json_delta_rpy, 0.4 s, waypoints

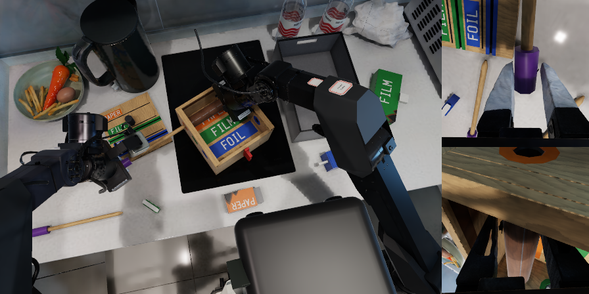R 479 -41 70, 35 29 -89, -84 -32 -44, 30. L 376 236 74, 22 -8 -97, -92 -36 -17, 19. Camera 162 40 743, 29 -7 -96, -24 -97 0

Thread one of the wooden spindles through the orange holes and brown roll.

{"right": {"position": {"x": -0.1, "y": 0.2, "z": 0.1}, "rotation": {"roll": -0.1, "pitch": 0.1, "yaw": 0.0}, "grip": 0.00}, "left": {"position": {"x": 7.4, "y": -21.9, "z": -1.2}, "rotation": {"roll": 0.0, "pitch": 0.1, "yaw": -0.1}, "grip": 0.00}}
